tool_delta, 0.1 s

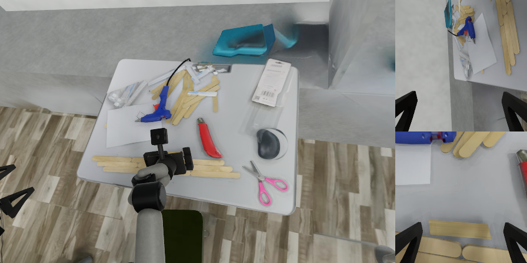R -225 696 245, -4 73 68, 100 0 6, 90. L -561 507 131, 62 41 67, -14 90 -41, 89. Camera 729, -19 90 40, 98 20 0

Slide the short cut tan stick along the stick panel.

R501500502500500501499 L500500500
